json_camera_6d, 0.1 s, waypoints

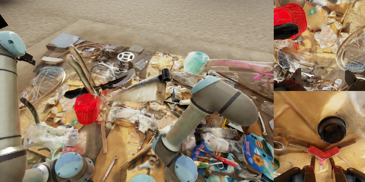R 497 89 1147, -41 19 89, -79 43 -45, 28. L -561 -141 636, 1 23 97, -100 -2 1, 88. Camera 960, 1 -65 -76
{"right": {"position": [0.497, 0.089, 1.147], "rotation": [0.466, 0.884, 0.026, -0.786, 0.428, -0.446], "gripper": 0.028}, "left": {"position": [-0.561, -0.141, 0.636], "rotation": [-0.025, 0.974, -0.227, -1.000, -0.023, 0.011], "gripper": 0.088}}

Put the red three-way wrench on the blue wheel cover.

{"right": {"position": [0.496, 0.090, 1.147], "rotation": [0.466, 0.884, 0.026, -0.787, 0.427, -0.446], "gripper": 0.025}, "left": {"position": [-0.561, -0.141, 0.636], "rotation": [-0.025, 0.974, -0.226, -1.000, -0.023, 0.011], "gripper": 0.088}}
